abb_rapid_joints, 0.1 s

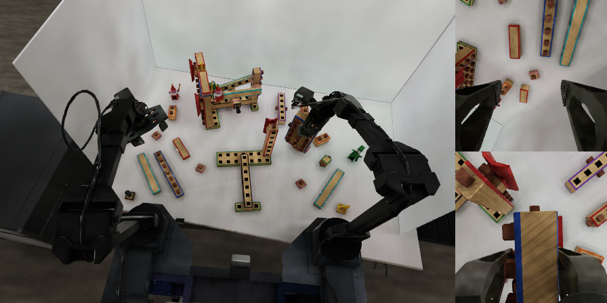R joints 3 0 24 18 54 -57, 372 -206 201, 19 25 -95, 78 -62 -1, 43. L joints 5 -27 38 -4 64 -32, 267 302 264, 26 -2 -96, -58 79 -18, 65. Camera -197 31 996, 50 3 -87, 7 -100 1
T_ROB_R: MoveAbsJ [3.3,-0.4,24.2,17.6,54.1,-57.2], vmax, fine, tool0;
T_ROB_R: g_MoveTo 43.2;
T_ROB_L: MoveAbsJ [5.0,-27.2,37.9,-3.8,64.1,-31.5], vmax, fine, tool0;
T_ROB_L: g_MoveTo 64.7;

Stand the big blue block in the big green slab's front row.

T_ROB_R: MoveAbsJ [2.8,-2.3,21.4,18.2,56.4,-56.3], vmax, fine, tool0;
T_ROB_R: g_MoveTo 0.0;
T_ROB_L: MoveAbsJ [2.8,-25.8,36.5,-4.0,63.1,-35.3], vmax, fine, tool0;
T_ROB_L: g_MoveTo 65.1;
